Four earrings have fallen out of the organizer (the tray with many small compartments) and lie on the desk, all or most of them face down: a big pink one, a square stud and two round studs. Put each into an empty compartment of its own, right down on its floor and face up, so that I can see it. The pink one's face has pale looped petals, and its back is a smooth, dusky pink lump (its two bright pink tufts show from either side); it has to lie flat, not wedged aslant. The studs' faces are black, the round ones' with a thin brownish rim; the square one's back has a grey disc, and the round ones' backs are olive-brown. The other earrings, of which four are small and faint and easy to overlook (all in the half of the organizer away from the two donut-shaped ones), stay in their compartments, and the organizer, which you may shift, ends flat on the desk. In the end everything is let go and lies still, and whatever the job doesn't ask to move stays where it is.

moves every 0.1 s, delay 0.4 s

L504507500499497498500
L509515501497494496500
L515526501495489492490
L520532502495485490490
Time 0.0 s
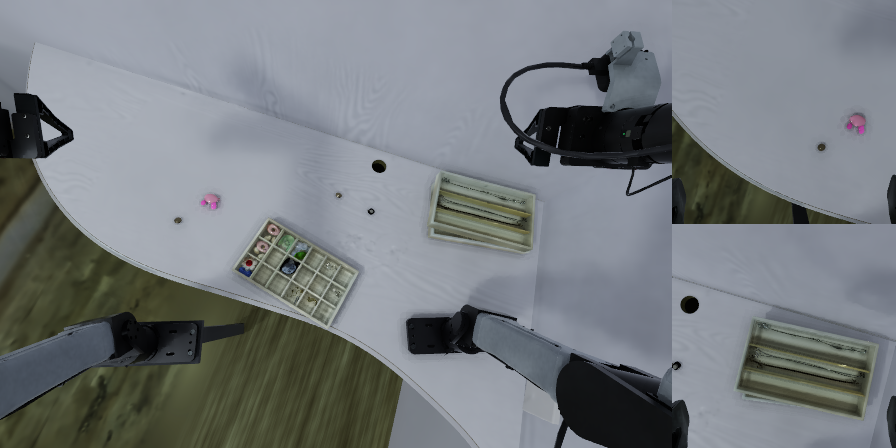C573 R584591311501588547600499500098 L406592306499589545600500502098

L516525502497485491494
L516524503498483492492
L517524505498481491492
L516523504498483492500
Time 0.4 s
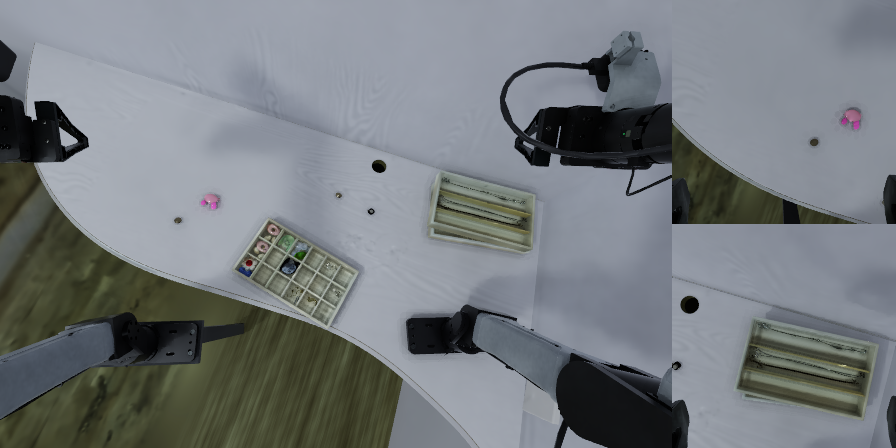C573 R584591311501588547600499500098 L409598306501592540600496507092

L516526504496481492493
L517529505496479492493
L515526505496482493500
L516530505494480494493
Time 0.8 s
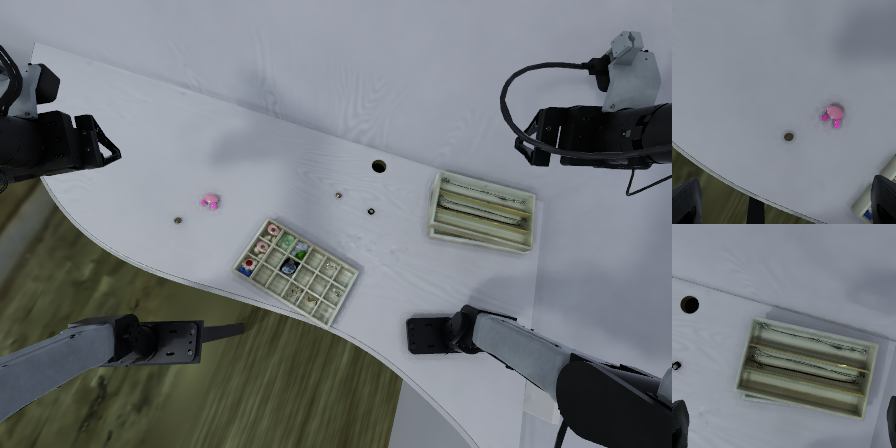C573 R584591311501588547600499500098 L415608306504594534597489520082

L516532507493478494493
L515529505494481495500
L515531504493480495493
L515532505493478495493
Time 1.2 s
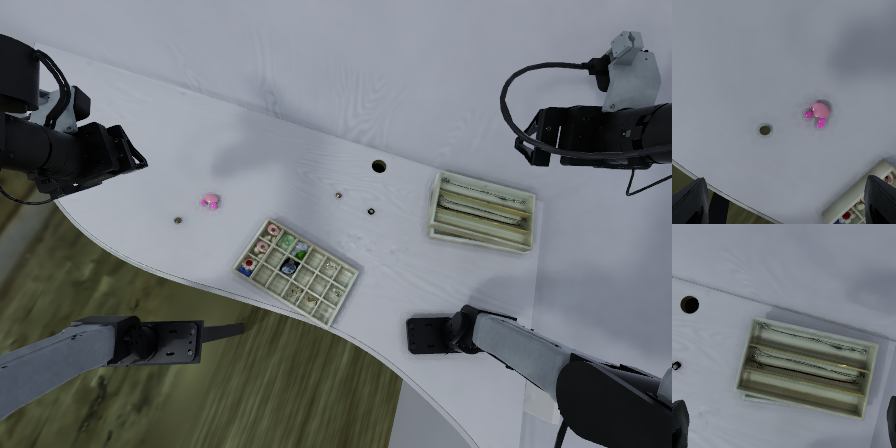C573 R584591311501588547600499500098 L421617306506596529592484535074

L513528504493481497500
L514532503492479497495
L515534504492477498495
L511527502493481498500
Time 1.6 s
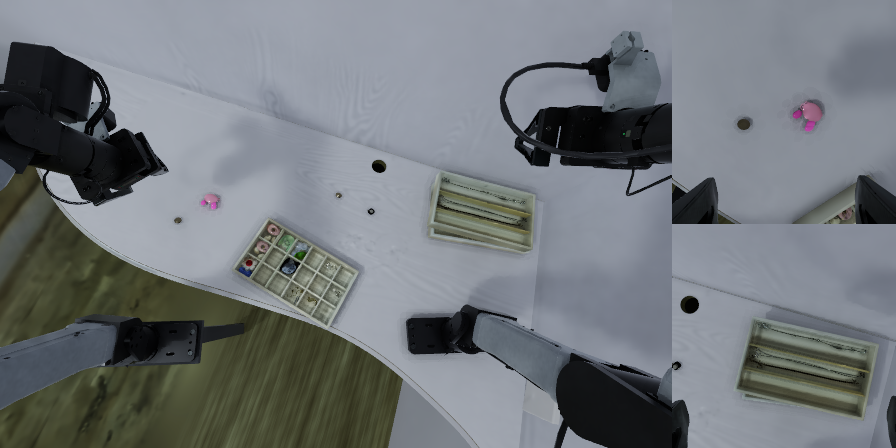C573 R584591311501588547600499500098 L426627308507597523584482551065

L512530502492479499500
L512530503492478500500
L510526501492481500500
L508526500492481501495
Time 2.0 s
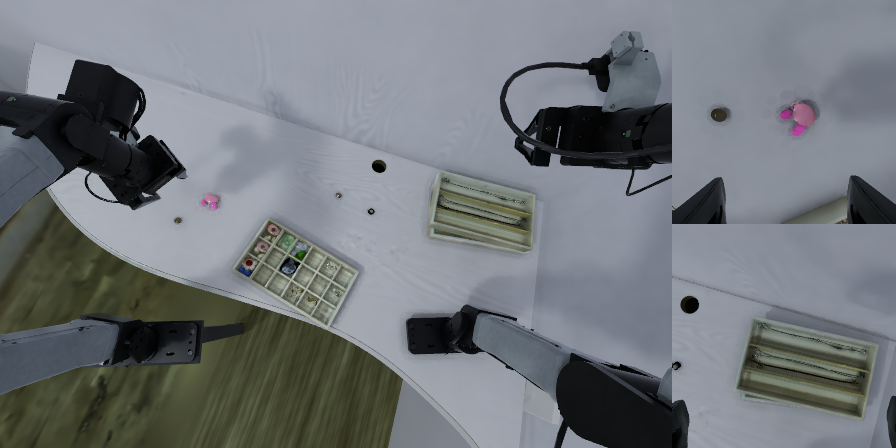C573 R584591311501588547600499500098 L432637309507598516574484566059

L506523500492482501495
L506522499492483502500
L505519498493486502500
L503514498494487502500
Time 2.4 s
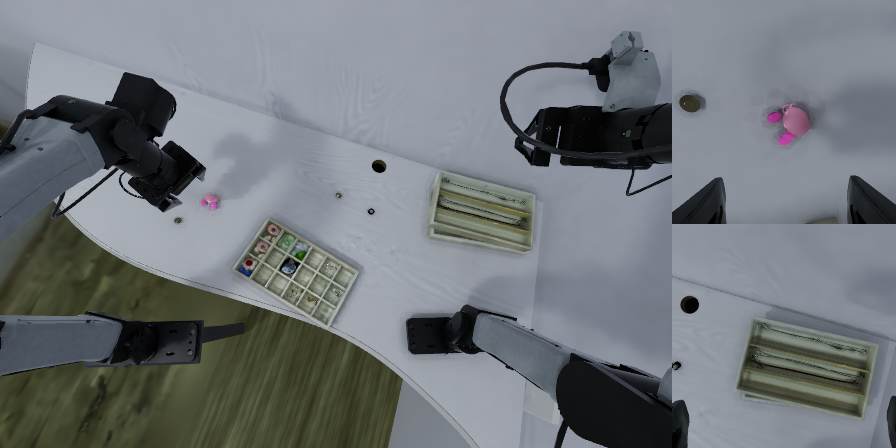C573 R584591311501588547600499500098 L436645311506599511562488578058

L502511499495488503500
L501510499495489503500
L501510500495490503500
L501508501496490503500
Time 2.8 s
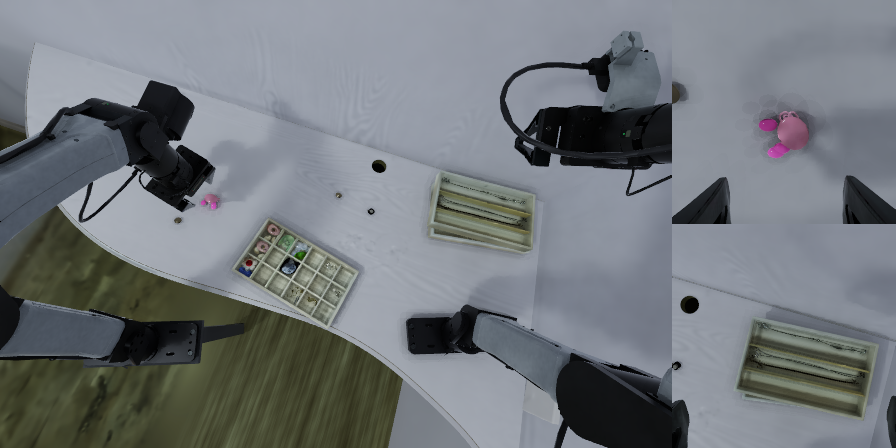C573 R584591311501588547600499500098 L439651312504600506550492586055

L502507501496491503500
L502506501496492503500
L500504500497494503500
L499501499497495503500
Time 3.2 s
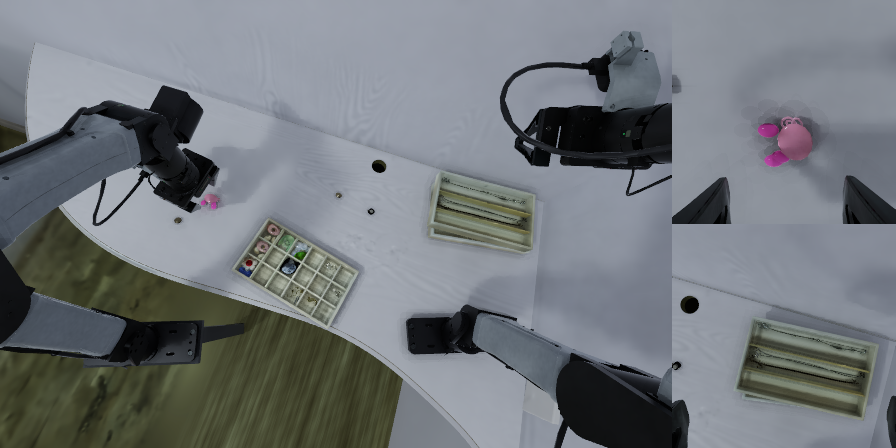C573 R584591311501588547600499500098 L440655312503600503542496591055

L498500498498497502500
L498500497497498502500
L498500497497498502500
L498500496497498502500
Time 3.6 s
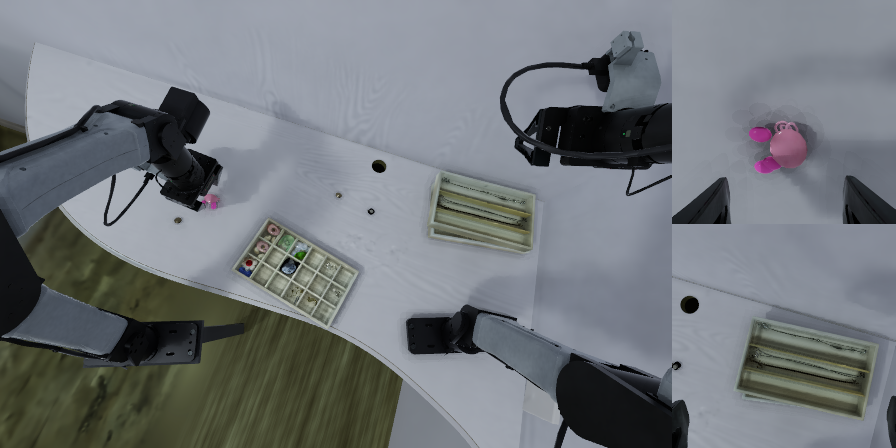C573 R584591311501588547600499500098 L441657312502600502537498593055

L498500496497499502500
L498500495497499502500
L499500495
L499500497
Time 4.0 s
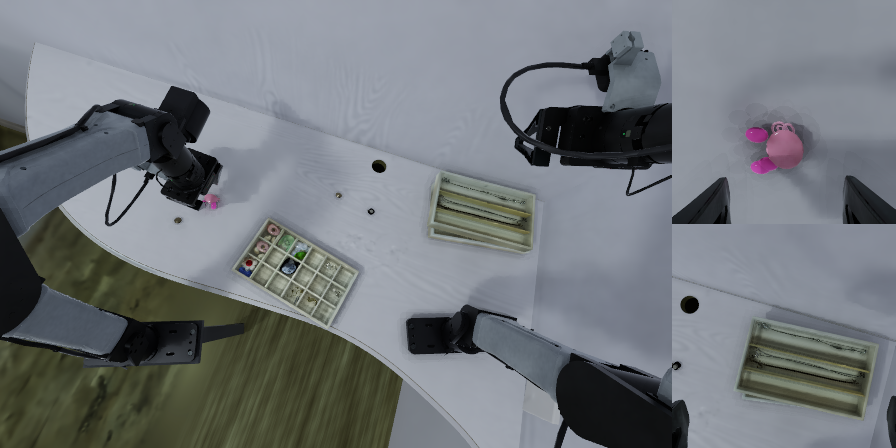C573 R584591311501588547600499500098 L441657313502600502535497593055

L499500498
hold
hold
hold
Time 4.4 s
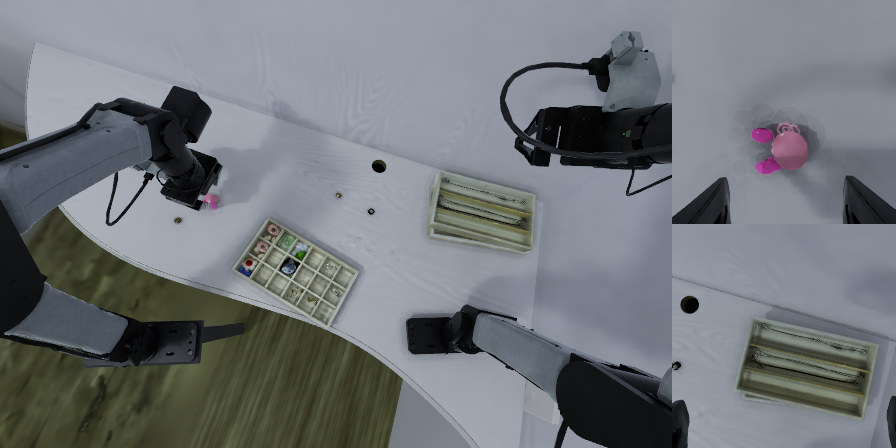C573 R584591311501588547600499500098 L440657312500600500534500594055

hold
L500504501
L500507501
L500511500
L500514500
L500516500
L500516499
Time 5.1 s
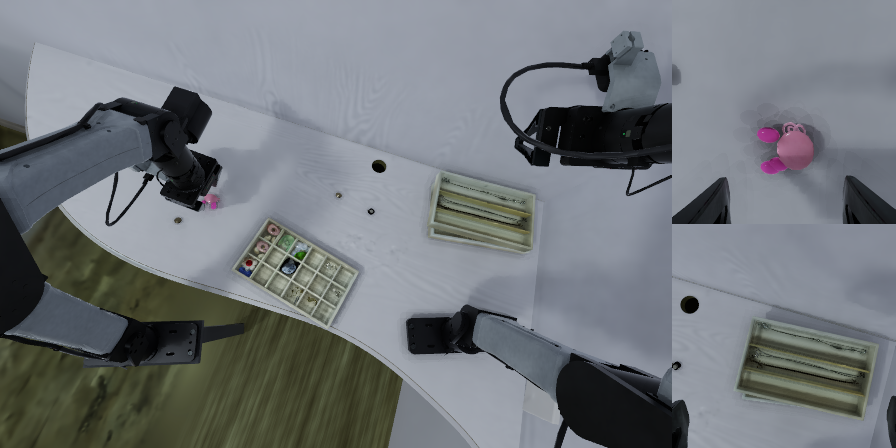C573 R584591311501588547600499500098 L440657312500600499534501594055

L500513499
L500512499501501500495
L500513499501501500495
L500513499
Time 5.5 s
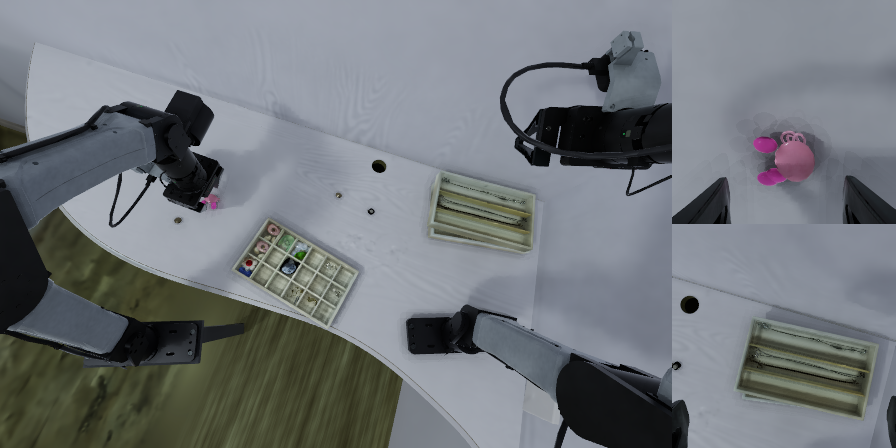C573 R584591311501588547600499500098 L440660312500600499534501594055

L500512498500501500495
L500511498501501500495
L500509498501501500494
L500508498500501500494
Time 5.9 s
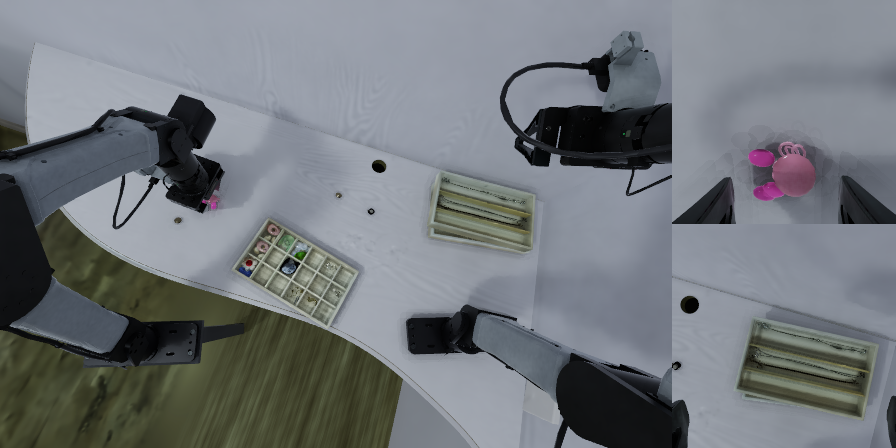C573 R584591311501588547600499500098 L440662312500600499534501594051

L500506499500501500494
L500505498500501500494
L501504499501501499494
L500504499501501499494
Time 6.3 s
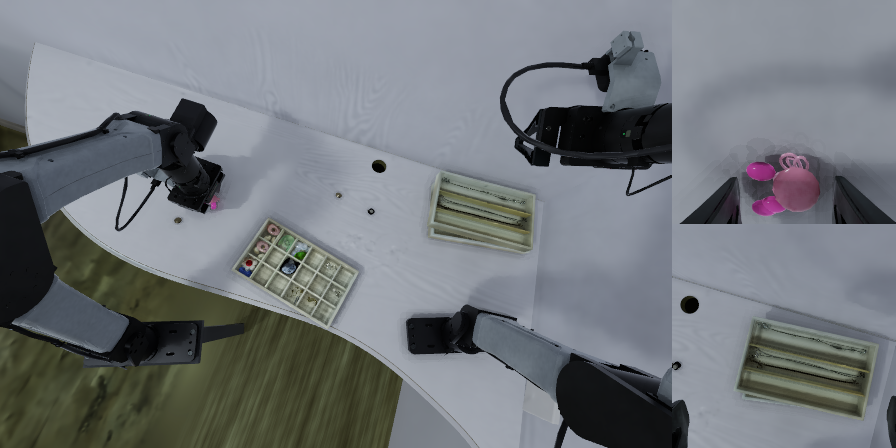C573 R584591311501588547600499500098 L440664312500600499534501594044

L500503498500501500494
L500501499500501500494
L501500500500500500494
L501500500500500500494
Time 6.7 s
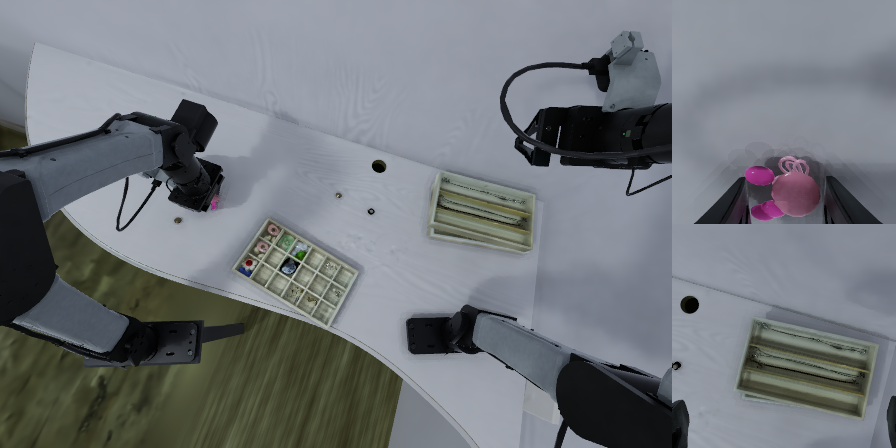C573 R584591311501588547600499500098 L440665312500600499534501594036

L501500500500500500494
L501500500500500500495
L501500500500500500507
hold
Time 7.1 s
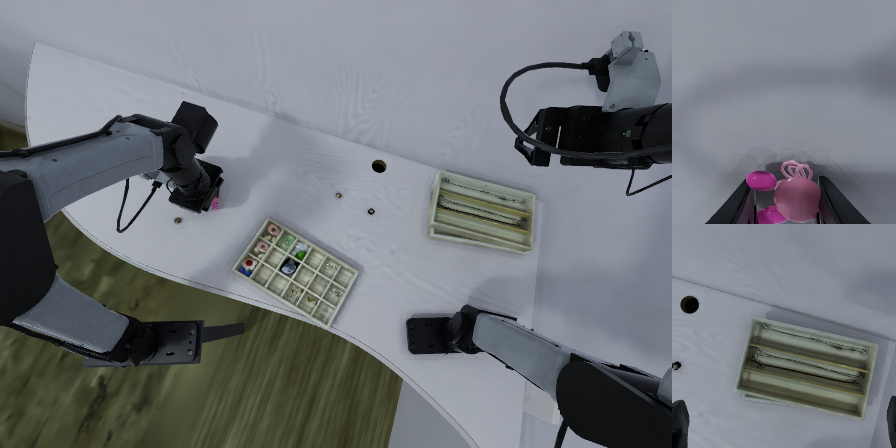C573 R584591311501588547600499500098 L440665312500600499534501594030

hold
hold
hold
L501490498502500497500
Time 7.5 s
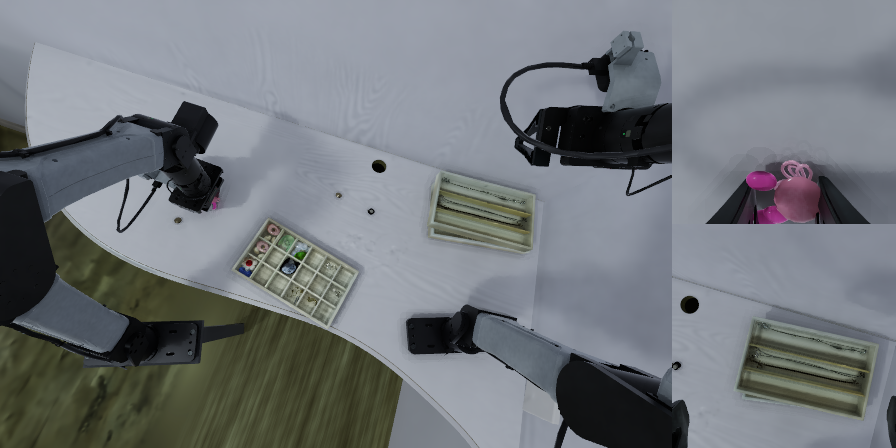C573 R584591311501588547600499500098 L440665312499600499534501594030

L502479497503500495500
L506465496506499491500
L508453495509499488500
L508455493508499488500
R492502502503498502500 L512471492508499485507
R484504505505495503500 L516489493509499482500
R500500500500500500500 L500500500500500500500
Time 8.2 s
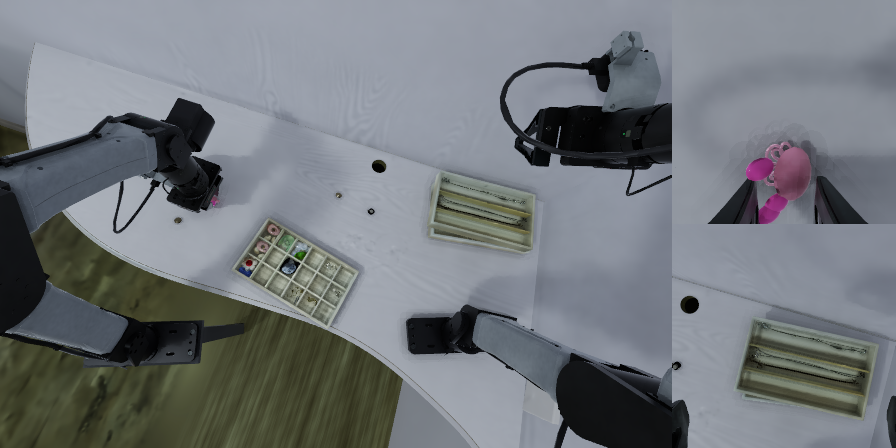C573 R584591311501588547600499500098 L442660312504600504534495594028

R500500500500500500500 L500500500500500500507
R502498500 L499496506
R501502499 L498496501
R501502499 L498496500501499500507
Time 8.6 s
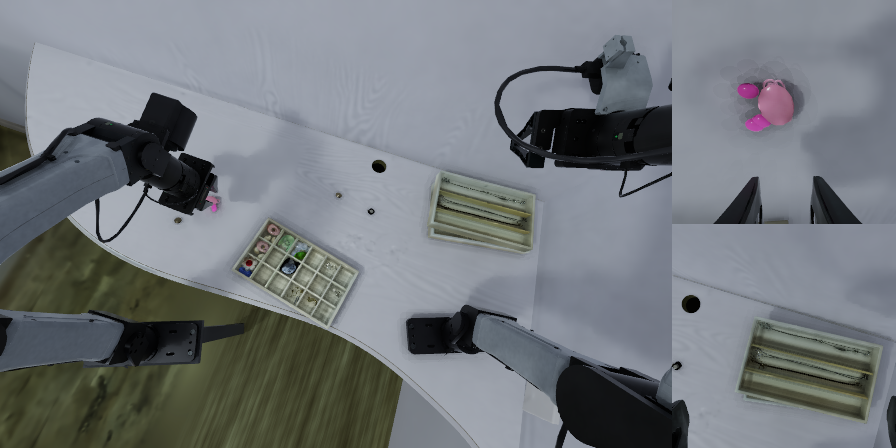C573 R582592311499588547600500502098 L445653309516598511534484593025

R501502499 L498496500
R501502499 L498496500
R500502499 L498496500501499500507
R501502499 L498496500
